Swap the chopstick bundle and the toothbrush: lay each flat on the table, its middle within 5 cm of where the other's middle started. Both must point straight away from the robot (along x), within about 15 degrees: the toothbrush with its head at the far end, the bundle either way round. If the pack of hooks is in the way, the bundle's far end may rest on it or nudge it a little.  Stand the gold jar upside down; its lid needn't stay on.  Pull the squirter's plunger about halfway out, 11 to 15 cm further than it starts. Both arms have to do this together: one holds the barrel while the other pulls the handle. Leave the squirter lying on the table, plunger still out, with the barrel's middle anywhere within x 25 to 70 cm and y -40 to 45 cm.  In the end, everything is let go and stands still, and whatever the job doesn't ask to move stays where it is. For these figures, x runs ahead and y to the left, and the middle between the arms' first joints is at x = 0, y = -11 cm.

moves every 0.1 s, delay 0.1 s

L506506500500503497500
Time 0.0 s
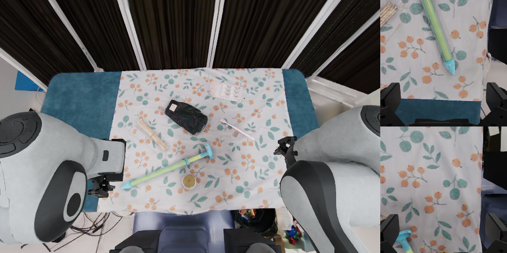C569 R568646267500600496502496400085e571558152 L444644264502600499504499400085e445559147

L512512501500505494500
L525526502500510488500
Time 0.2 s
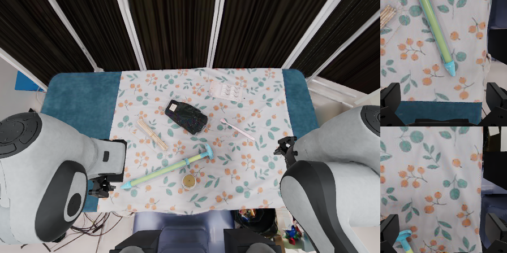C569 R568646267500600496502496400085e571558152 L446645264506600498500498400085e444559147

L532534504499514484500
L538540504498516481500
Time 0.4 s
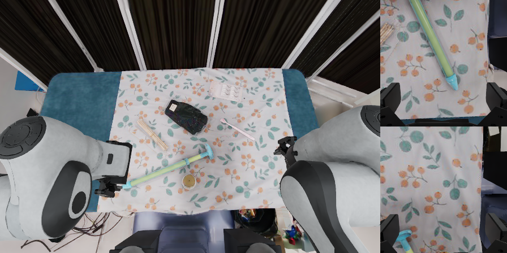C569 R568646267500600496502496400085e571558152 L453652264517599497489498401085e441557152

L539540505497516481500
L540540504496516481500
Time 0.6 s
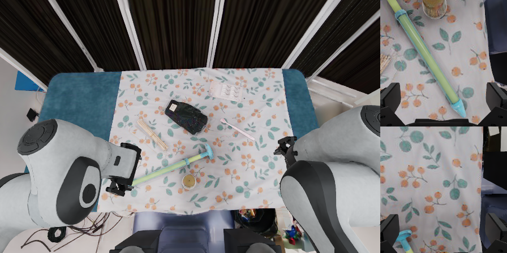C569 R568646267500600496502496400085e571558152 L460661265529595492477499403085e438554160

L541540504495517481500
L539539506493516481500
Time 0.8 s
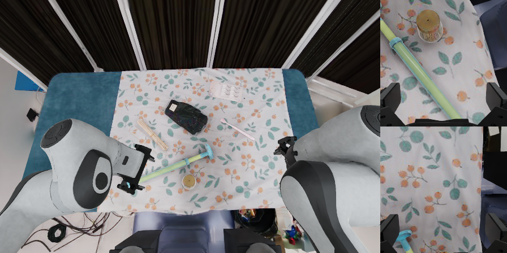C569 R568646267500600496502496400085e571558152 L469669265540590484465499407085e437552173

L538537507492516482500
L536535506492515484500
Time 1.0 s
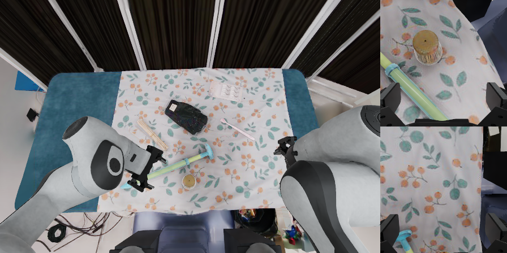C569 R568646267500600496502496400085e571558152 L477677265549583473453499412085e440551188

L535533505492515485500
L533531505491514486500
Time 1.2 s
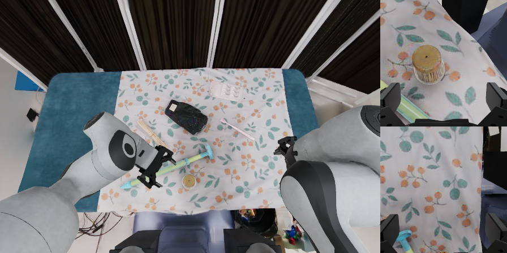C569 R568646267500600496502496400085e571558152 L484684266554576463444500417085e446553204

L532531506490513487500
L525524506492510490500
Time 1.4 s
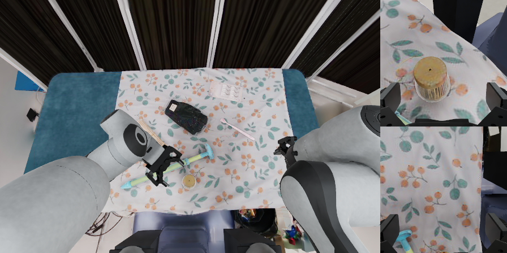C569 R568646267500600496502496400085e571558152 L490691266556568452436499423085e453558217

L518517504494507493500
L507505503498503496500
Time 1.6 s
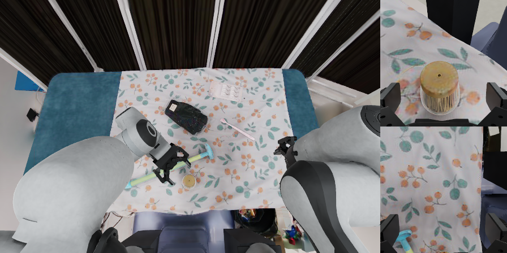C569 R568646267500600496502496400085e571558152 L495695267556563446431499427085e457562225

L501500501
hold
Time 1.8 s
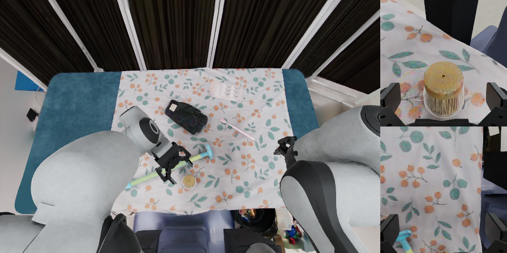C569 R568646267500600496502496400085e571558152 L495696267557561445431500428085e458563226

hold
hold
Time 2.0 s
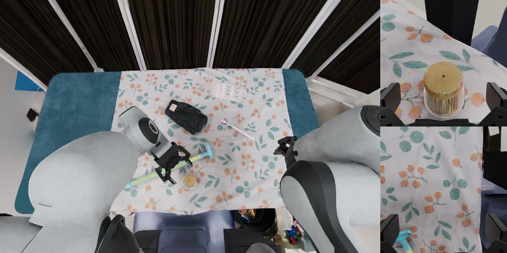C569 R568646267500600496502496400085e571558152 L495695267557561445431500428085e457563226

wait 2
L503506498
L506513495
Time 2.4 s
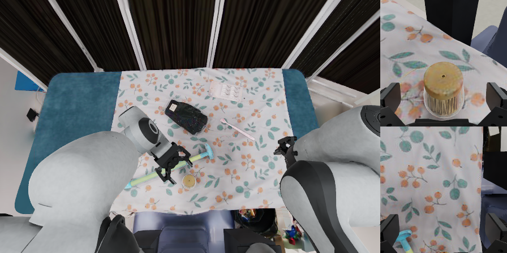C569 R568646267500600496502496400085e571558152 L495696267557561446431500428085e458563226

L509519492
L509520492
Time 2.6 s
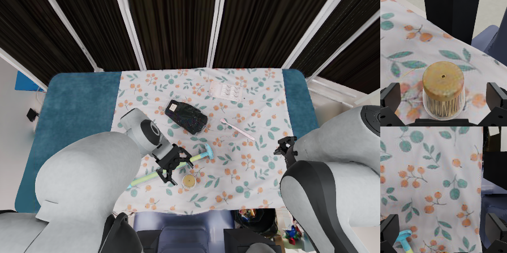C569 R568646267500600496502496400085e571558152 L497700265557561445431500428085e459564228

L509518493
L508518493
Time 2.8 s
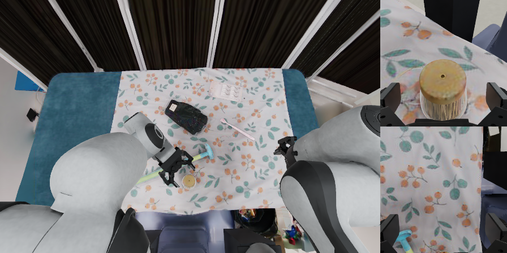C569 R568646267500600496502496400085e571558152 L498703264557561445431500428085e460566230

L508518493
L508517494
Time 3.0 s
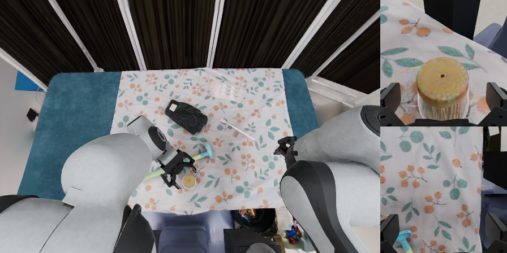C569 R568646267500600496502496400085e571558152 L500707262557561445431500428085e462567231

L505509497500500500460
L502502500500500500460
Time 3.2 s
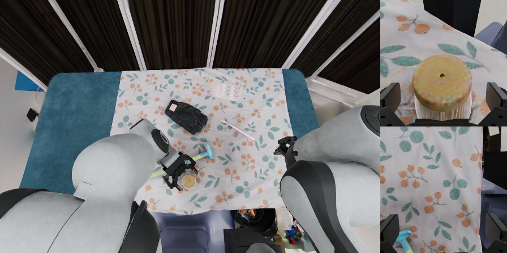C569 R568646267500600496502496400085e571558152 L501710261557561445431500428082e463568232

L500498502500500500460
L499499501500500500460
